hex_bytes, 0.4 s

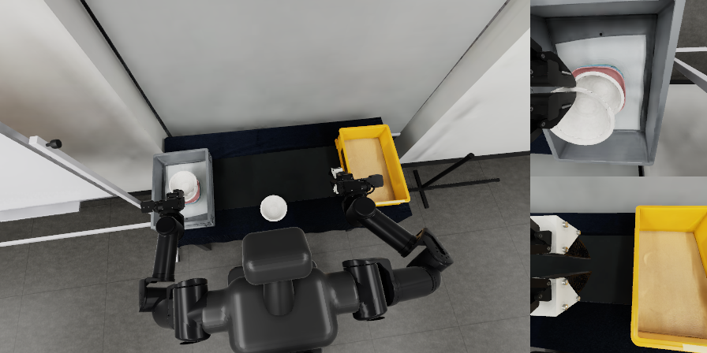R 294 1285 473, -6 88 46, 13 47 -87, 26. L -418 1319 394, -5 90 44, -11 -44 89, 8. Camera 1477, -2 94 35, 100 2 0

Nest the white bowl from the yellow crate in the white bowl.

800800800800800800AFD8757E384B80A8287B2EF5
